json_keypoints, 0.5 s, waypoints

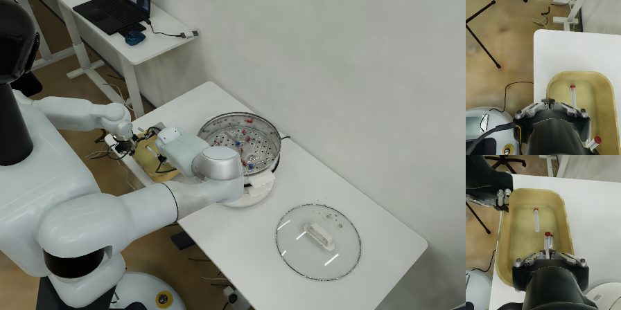R 432 236 49, 17 50 -85, 99 -11 13, 10. L 335 350 47, 15 25 -96, 99 -2 15, 4. Camera 6 -626 1153, 43 49 -76, 75 -67 0
{"right": {"points": [412.3, 175.3, 150.6, 417.5, 237.4, 47.0, 446.8, 234.2, 50.8]}, "left": {"points": [317.8, 319.3, 162.2, 347.0, 349.4, 49.2, 323.6, 349.9, 45.7]}}

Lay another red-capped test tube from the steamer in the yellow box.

{"right": {"points": [418.2, 181.8, 125.1, 416.2, 242.0, 18.9, 460.5, 239.1, 26.0]}, "left": {"points": [318.2, 319.5, 162.4, 345.5, 349.6, 49.0, 325.7, 350.0, 46.1]}}
